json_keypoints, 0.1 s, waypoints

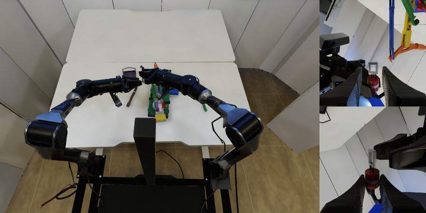R 332 57 332, 47 83 -29, -73 55 40, 19. L 305 85 303, 38 -90 -23, 78 44 -44, 27. Camera -198 -17 968, 50 0 -87, 3 -100 2
{"right": {"points": [276.0, -42.7, 366.8, 346.9, 46.6, 324.3, 317.9, 68.3, 340.0]}, "left": {"points": [260.0, 192.6, 329.8, 324.0, 95.3, 292.3, 287.0, 74.5, 313.2]}}

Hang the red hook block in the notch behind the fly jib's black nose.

{"right": {"points": [276.4, -43.2, 365.9, 343.0, 49.5, 326.2, 321.7, 65.4, 338.0]}, "left": {"points": [259.9, 194.9, 330.7, 324.2, 98.5, 291.3, 287.1, 77.0, 312.6]}}
